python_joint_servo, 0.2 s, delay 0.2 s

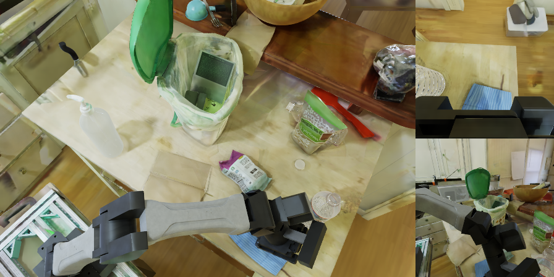R joints -40 133 113 -43 21 35, 380 -367 37, 9 -54 -84, -98 -18 1, 33. Camera 187 -299 829, 35 29 -89, 65 -76 1
arm.servo_j([-0.697, 2.324, 1.973, -0.756, 0.370, 0.605])
arm.gripper.move(0.033)

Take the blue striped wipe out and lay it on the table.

arm.servo_j([-0.702, 2.346, 1.969, -0.733, 0.362, 0.613])
arm.gripper.move(0.038)
